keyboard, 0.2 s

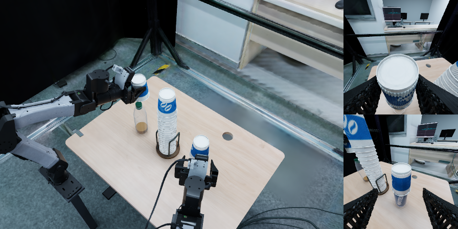R 95 819 477, 18 19 96, 98 0 -18, 93. L -125 740 772, 74 25 62, 64 0 -77, 60. Camera 1026, 0 77 64, 100 -1 0

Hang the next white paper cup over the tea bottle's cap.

R> x1 L> a1 f6 x2
